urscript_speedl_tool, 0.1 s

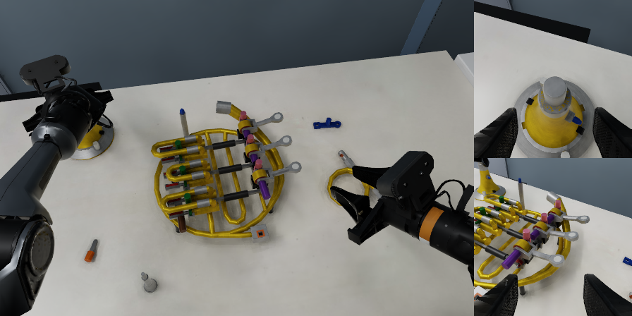R 180 538 308, -61 42 68, 74 0 67, 49. L -339 609 521, -34 71 61, 88 1 48, 60. Camera 736, 0 83 55, 100 0 0

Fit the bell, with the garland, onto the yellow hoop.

speedl(in_tool([0.000, 0.000, 0.000, 0.00, 0.00, 0.00]), a=5) # right
rq_move(127) # right
speedl(in_tool([-0.001, -0.002, 0.011, 0.00, 0.00, 0.00]), a=5) # left
rq_move(100) # left
